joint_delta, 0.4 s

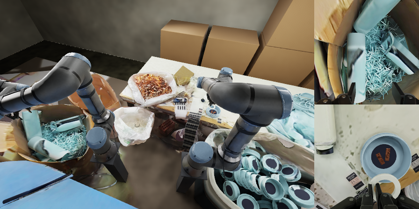R joints -91 -97 -114 -62 94 45, 467 -432 105, -6 7 -100, -73 -69 0, 9. L joints 6 -93 -107 -60 86 21, 90 854 202, 5 17 -98, 97 -26 1, 62. Camera -351 -112 952, 66 10 -74, 15 -99 0

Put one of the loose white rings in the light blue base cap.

R456405486607497450491 L500500500500500500499
